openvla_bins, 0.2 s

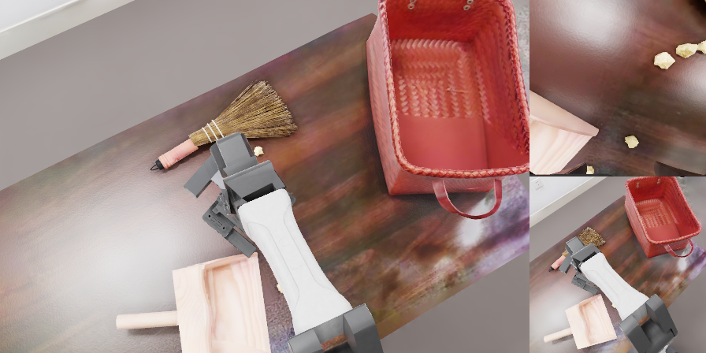R 4 95 935, -7 21 98, 63 -75 20, 74. Camera 1005, 0 -33 -94

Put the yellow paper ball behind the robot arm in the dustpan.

140 129 138 116 132 124 254
